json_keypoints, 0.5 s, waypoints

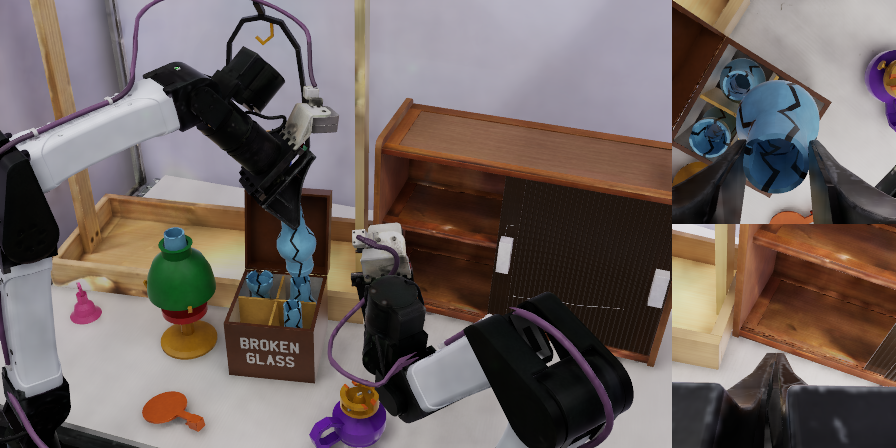R 313 -107 206, 97 23 5, 22 -96 18, 0. L 326 52 280, 39 -51 -77, -74 -67 7, 33. Camera -545 -301 884, 79 26 -55, 31 -95 0
{"right": {"points": [195.9, -134.8, 199.6, 310.4, -97.9, 204.0, 314.7, -117.1, 207.6]}, "left": {"points": [279.8, 113.5, 371.6, 306.3, 34.2, 281.5, 345.8, 69.6, 277.7]}}

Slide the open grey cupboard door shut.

{"right": {"points": [249.7, -180.0, 194.6, 366.0, -148.7, 191.5, 369.5, -168.2, 194.5]}, "left": {"points": [245.6, 140.2, 370.5, 292.0, 84.5, 273.7, 310.3, 109.0, 273.1]}}
